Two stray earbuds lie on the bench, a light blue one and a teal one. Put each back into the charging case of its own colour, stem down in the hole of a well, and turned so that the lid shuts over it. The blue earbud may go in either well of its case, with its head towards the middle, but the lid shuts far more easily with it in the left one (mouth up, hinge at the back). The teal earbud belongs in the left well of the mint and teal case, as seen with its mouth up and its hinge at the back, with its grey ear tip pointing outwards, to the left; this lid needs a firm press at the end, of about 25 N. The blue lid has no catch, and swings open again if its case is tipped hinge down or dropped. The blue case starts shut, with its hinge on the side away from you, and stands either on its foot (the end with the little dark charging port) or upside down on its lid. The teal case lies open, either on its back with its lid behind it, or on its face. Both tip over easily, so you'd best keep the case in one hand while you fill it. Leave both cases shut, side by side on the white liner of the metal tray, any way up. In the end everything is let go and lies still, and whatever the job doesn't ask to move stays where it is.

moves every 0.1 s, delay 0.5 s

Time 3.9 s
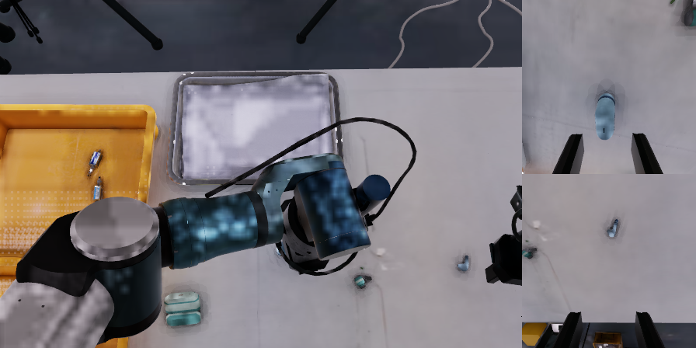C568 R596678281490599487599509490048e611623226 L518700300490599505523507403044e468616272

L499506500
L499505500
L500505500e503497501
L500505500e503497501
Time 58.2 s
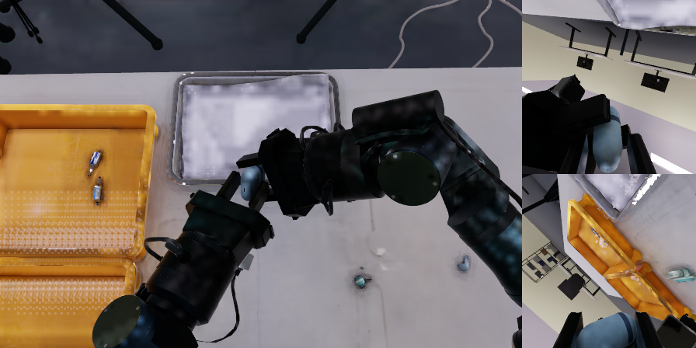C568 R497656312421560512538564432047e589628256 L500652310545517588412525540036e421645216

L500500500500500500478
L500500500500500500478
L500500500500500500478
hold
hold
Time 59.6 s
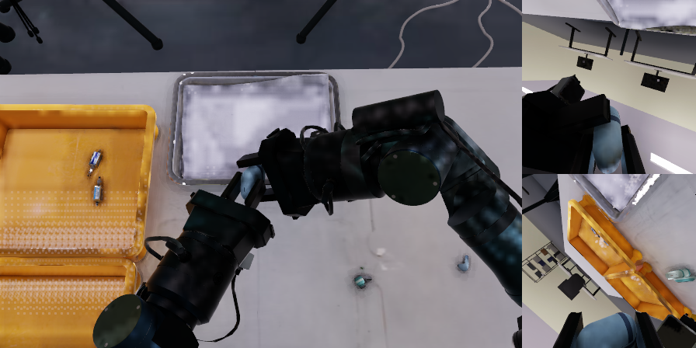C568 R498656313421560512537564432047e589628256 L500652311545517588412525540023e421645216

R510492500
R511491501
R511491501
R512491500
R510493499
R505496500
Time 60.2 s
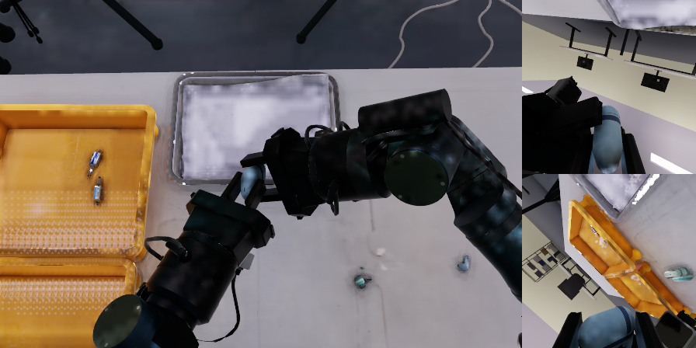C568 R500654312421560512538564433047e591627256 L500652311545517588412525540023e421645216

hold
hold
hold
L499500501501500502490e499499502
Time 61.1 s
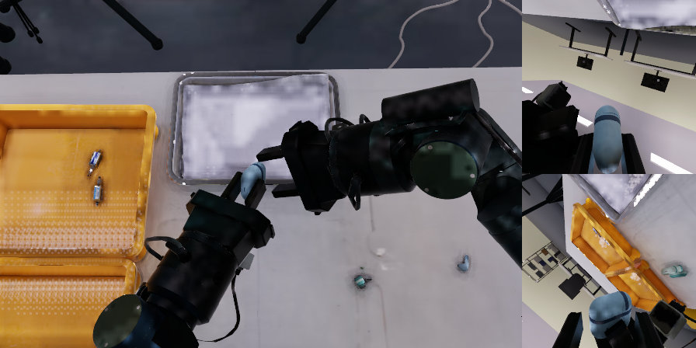C568 R505651313421560512537564432047e594625255 L499652311544517588411523540023e421645216

L479495517517493529490e504502503
L477492518518492532490e505502503
L476489518519491534490e506502503
L475487517519490537490e506502503
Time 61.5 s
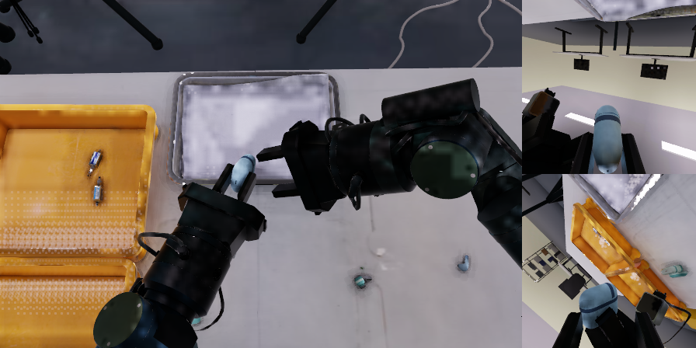C568 R505651313421560512537564432047e594625255 L494651315537514592407498537023e421645217

L476486515519488540490e506502504
L477483513519487541490e506502504
L480481510519487542490e506502504
L482479507519486542490e506502504
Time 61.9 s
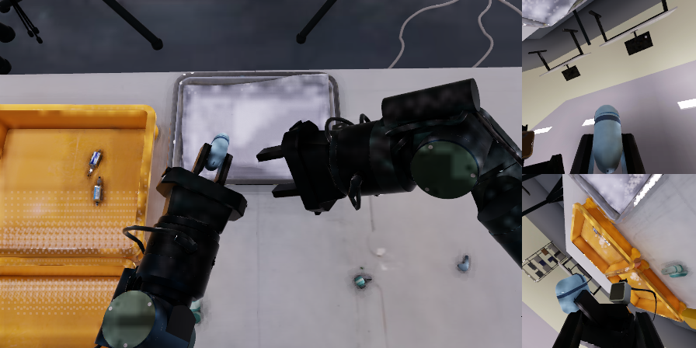C568 R505651313421560512537564432047e594625255 L483647323520501598421440516023e423646218

L486479504518484543490e507502504
L490479502517483542490e507502504
L494479500516484540490e507502504
L497481497516484539490e506501503
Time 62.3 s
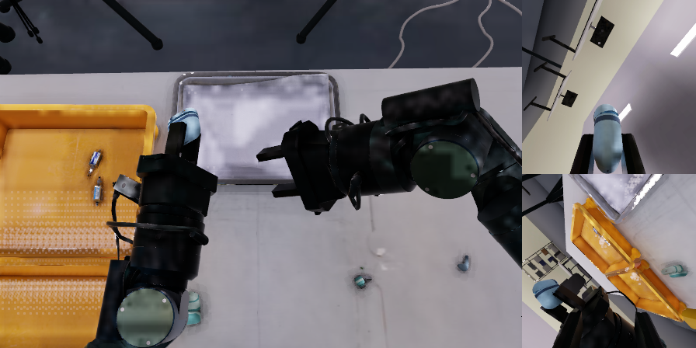C568 R505651313421560512537564432047e594625255 L475641327507484599465407488023e426646219

L500483495516484537490e506501503
L503485495514484534490e506501503
L506487494513485531490e506501503
L507489493512487528490e505501503
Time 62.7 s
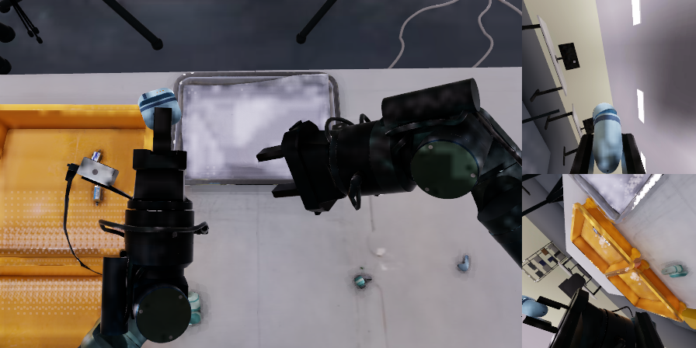C568 R505651313421560512537564432047e594625255 L470631328501460592539416463023e428647221

L508492494511488524490e504501503
L507494495510490520490e504501503
L507496495508492516490e504501502
L505497496506494511490e502500501
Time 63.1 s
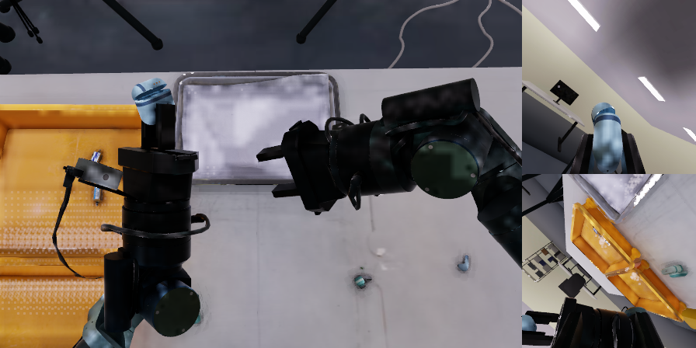C568 R505651313421560512537564432047e594625255 L472625325506445583582455464023e430648222

L504498498503497506490e501500501
L501499500501499502490e501500500
hold
hold
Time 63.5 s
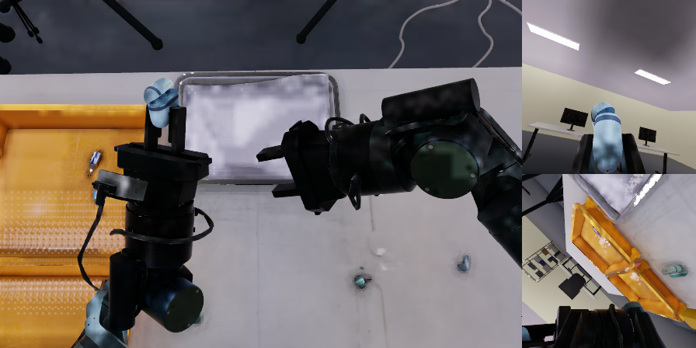C568 R505651313421560512537564432047e594625255 L475622323512437577595484473023e432648223

hold
hold
L499501500498501497490e500500499
L495503502494506489490e498500497
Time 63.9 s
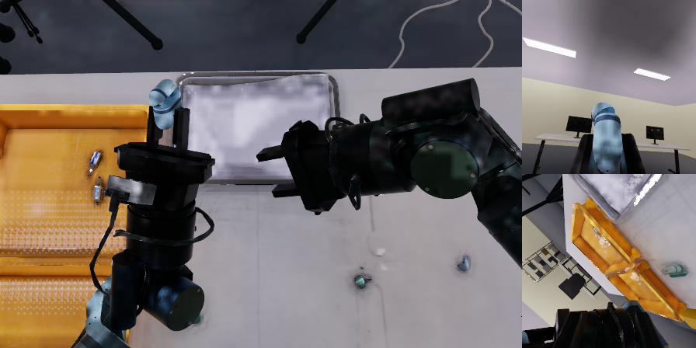C568 R505651313421560512537564432047e594625255 L475622323512436576596488474023e432648223

L490506504490512478490e496499495
L487510506486515469490e493499494
L489514505483517463490e492499493
L492516503483519460490e491498492
L496517501484518461490e491498492
L499516500485515465490e492498493
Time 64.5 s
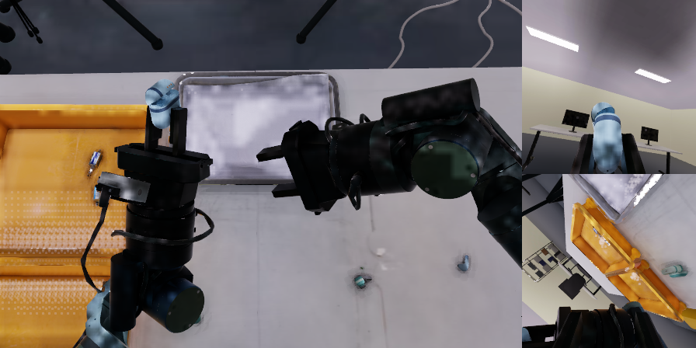C568 R505651313421560512537564432047e594625255 L472624324507442581586462466023e431648221

L502513499488512472490e494498494
L502508498493507483490e496499496
L501503498498503494490e498499498
hold
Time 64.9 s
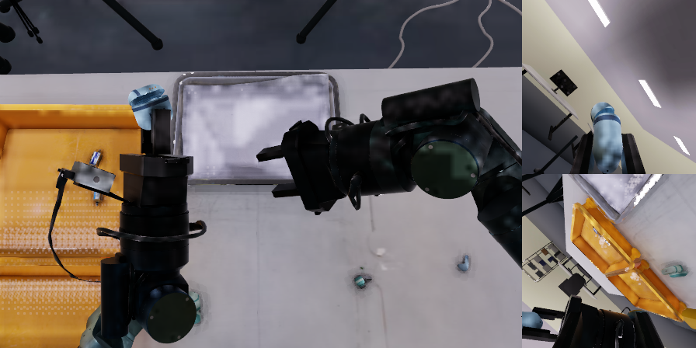C568 R505651313421560512537564432047e594625255 L469631326501459591545419463023e429647219

hold
hold
hold
hold
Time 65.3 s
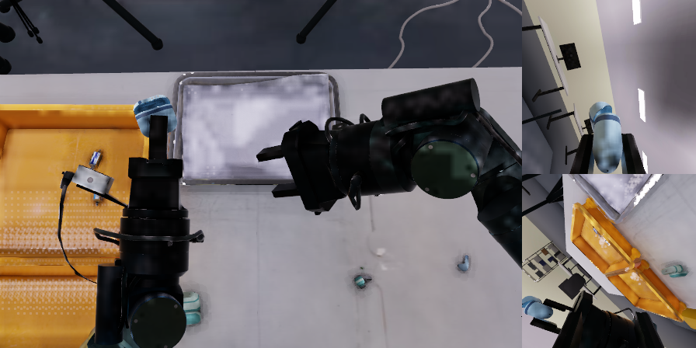C568 R505651313421560512537564432047e594625255 L469634325502469595516406469023e427647217

R501501500e500501499
R504503502498503500500e500502498
R508507505495507499500e499503497
R511510508493510498500e498505496
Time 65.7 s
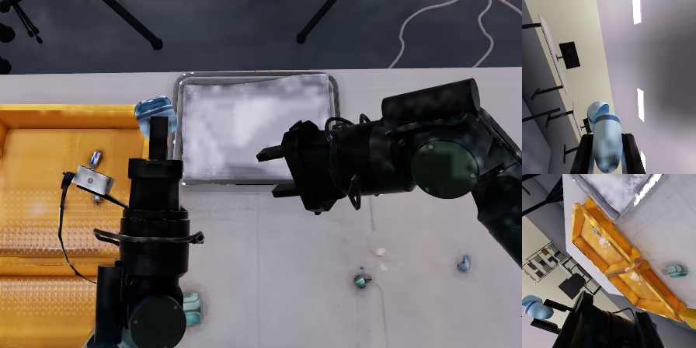C568 R505651313421560512537564432047e594625255 L469634325502468595516406468023e427647217

R515513510491512498500e497506495
R520517511488515498500e497507493
R525520512486519497500e497508492
R529522512485522497500e496509491
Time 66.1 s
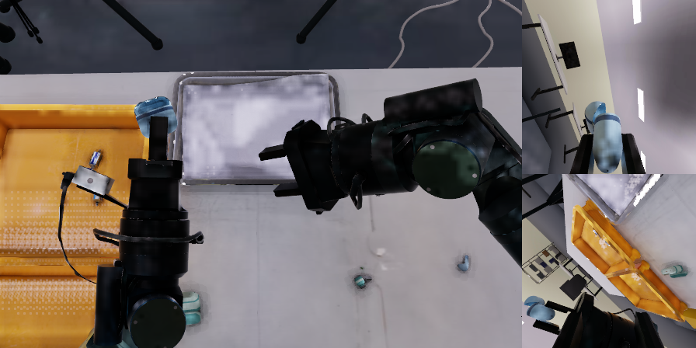C568 R507652314422561515534560427047e594626254 L469634325502468595516406468023e427647217

R532525511485524497500e496510489
R536528510483526497500e496510489
R540530507482528497500e495510488
R544531504482530497500e495510487
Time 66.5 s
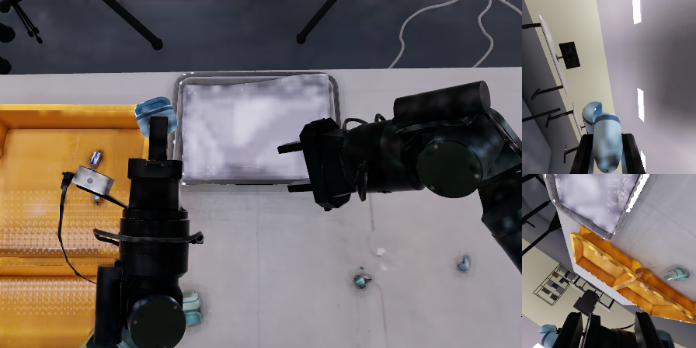C568 R514658318428567520519547414047e593628252 L469634325502468595516406468023e427647217

R546533500481532498500e495510486
R549534496481534498500e495510486
R550534491481535498500e495510485
R550534485481536497500e495509485
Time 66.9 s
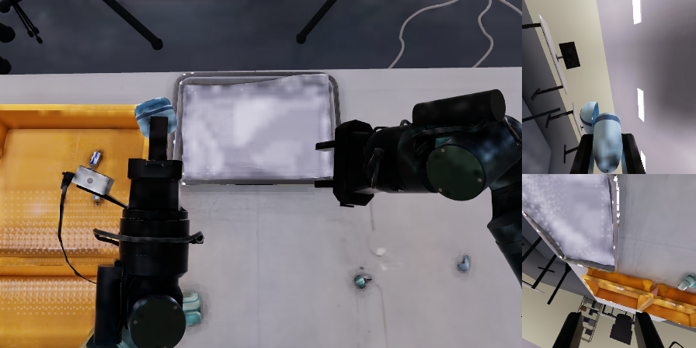C568 R529668323442576528485524404047e592632247 L469634325502468595516406468023e427647217

R550534480481536497500e494509485
R549533476482535497500e494508485
R547531472484535497500e495508485
R543528469485534497500e495507484
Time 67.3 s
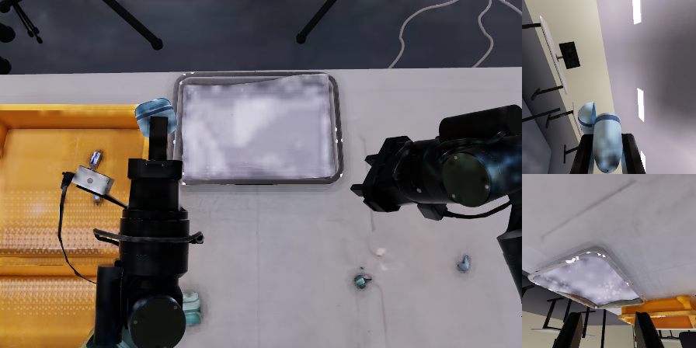C568 R550682323460587530441501420047e590636242 L469634325502468595516406468023e427647217

R540526466485532496500e495506486
R536524466487530496500e495505487
R532521466488527496500e495505487
R527518467489524496500e496504489
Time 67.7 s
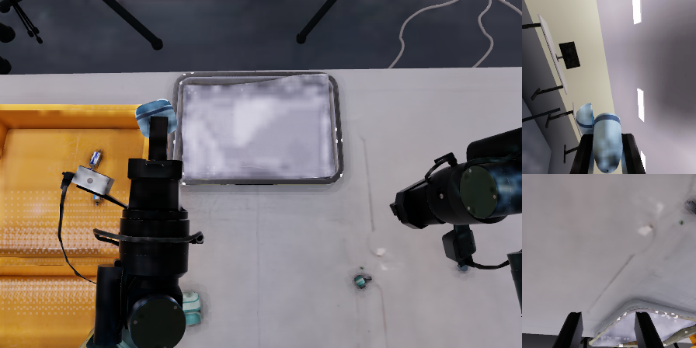C568 R571695314480595523408489463047e588639236 L469634325502468595516406468023e427647217

R522514472492520496500e496503491
R517511476493516497500e497503492
R512508481495512498500e498502495
R506505489497507499500e498501497
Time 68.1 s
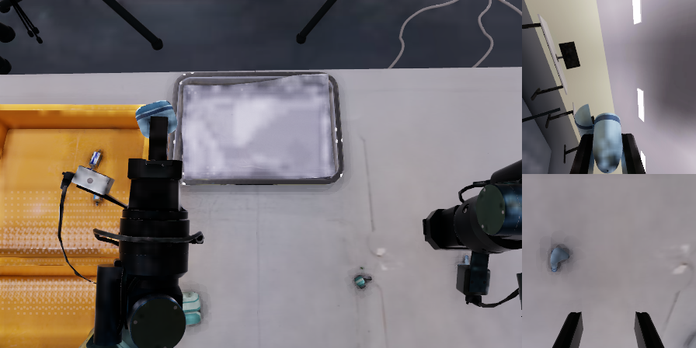C568 R587704301494599510401493508047e586641231 L469634325502468595516406468023e427647217

R502503494498503500500e499501499
R500502498
hold
hold
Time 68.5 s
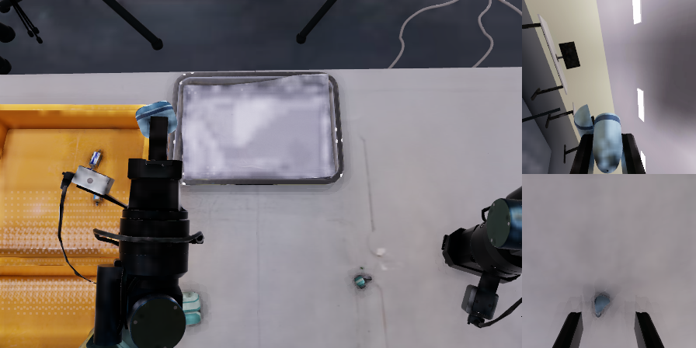C568 R595708292500600501405500532047e585642228 L469634325502468595516406468023e427647217

hold
R499503499500499500483
R498505500500499500483
R498506500500499500491
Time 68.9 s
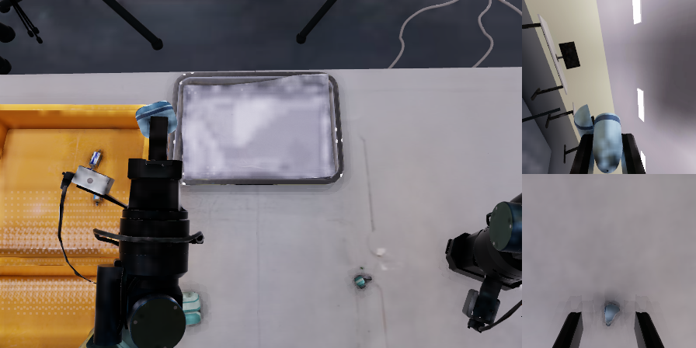C568 R595709291500600500406500535047e585642227 L469634325502468595516406468023e427647217

R497506499
R498505500500498499500
R498505500
R498504499
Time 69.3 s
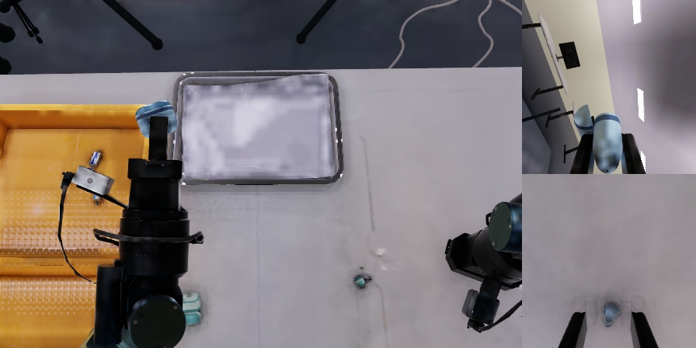C568 R595710291500600500406500534032e585643227 L469634325502468595516406468023e427647217

R498503500e505498499
R499503500e506498500
R501504499
R500504499
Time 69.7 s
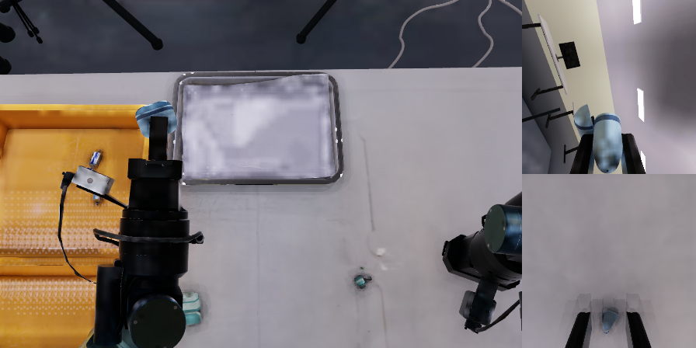C568 R595712291501600500406501533031e585643227 L469634325502468595516406468023e427647217

R500503499
R500503499
R499503500
R499503500
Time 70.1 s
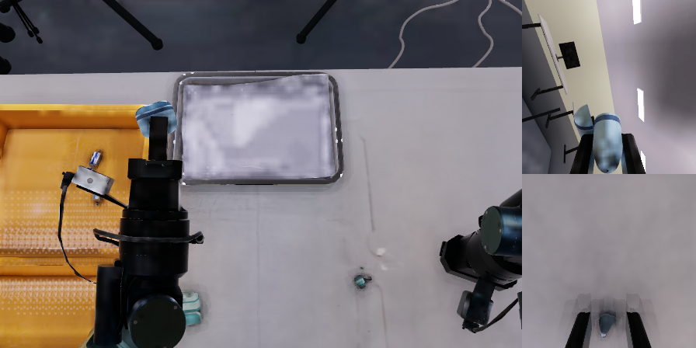C568 R594713291501600500406501533031e586642227 L469634325502468595516406468023e427647217

R499503500
R499504500
R499504500
R499503500
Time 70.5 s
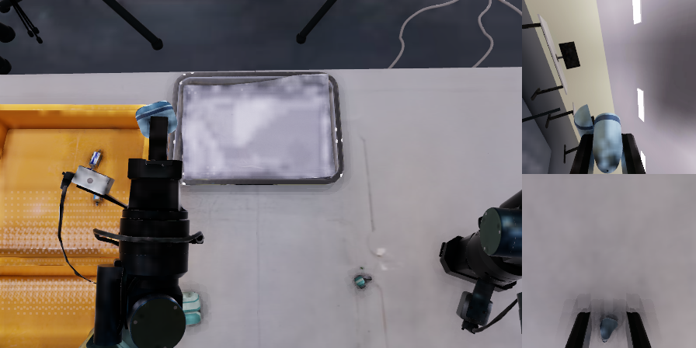C568 R595714291501600500406501533031e585642227 L469634325502468595516406468023e427647217

hold
hold
hold
hold
